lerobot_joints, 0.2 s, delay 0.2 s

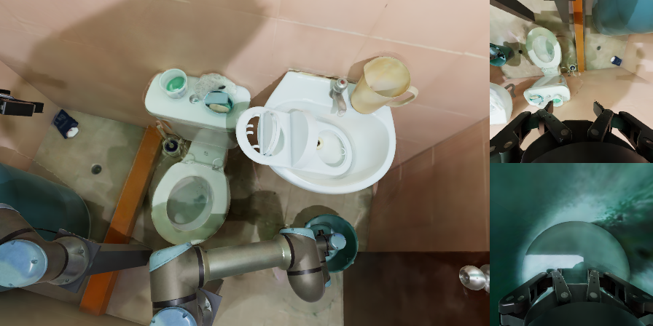R joints 30 23 45 -158 -91 0, 422 -707 62, -1 1 -100, 86 50 0, 52. L joints 71 -126 113 -103 -82 -15, 373 277 1102, 45 0 -89, 2 100 1, 88. Camera 244 -322 1660, 29 11 -95, 35 -94 0
{"right_j1.pos": 29.6, "right_j2.pos": 23.1, "right_j3.pos": 45.3, "right_j4.pos": -158.1, "right_j5.pos": -90.7, "right_j6.pos": -0.2, "right_grip.pos": 59, "left_j1.pos": 71.4, "left_j2.pos": -126.2, "left_j3.pos": 112.8, "left_j4.pos": -102.8, "left_j5.pos": -82.3, "left_j6.pos": -14.8, "left_grip.pos": 100}

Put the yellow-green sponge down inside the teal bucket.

{"right_j1.pos": 29.7, "right_j2.pos": 24.0, "right_j3.pos": 43.9, "right_j4.pos": -157.8, "right_j5.pos": -90.7, "right_j6.pos": -0.2, "right_grip.pos": 86, "left_j1.pos": 71.4, "left_j2.pos": -126.2, "left_j3.pos": 112.8, "left_j4.pos": -102.8, "left_j5.pos": -82.3, "left_j6.pos": -14.8, "left_grip.pos": 100}
